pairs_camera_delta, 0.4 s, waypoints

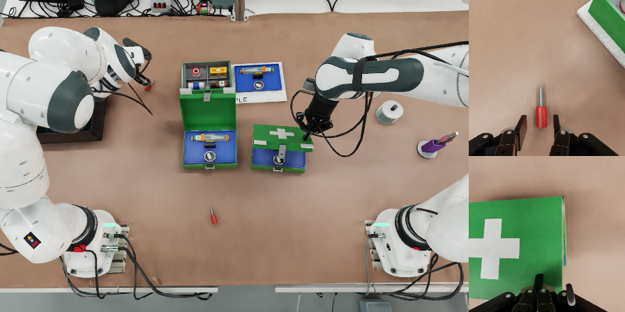R 246 -66 961, -22 69 69, 97 23 8, 0. L -376 -306 1166, 15 13 98, 83 53 -20, 35. Camera 1034, -1 -35 -94

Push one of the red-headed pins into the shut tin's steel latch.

R: position x=+2 y=+47 z=+31 rotation rx=+0.5 ry=-2.9 rz=+1.7 grip=+1 | L: position x=+0 y=+0 z=+0 grip=+1
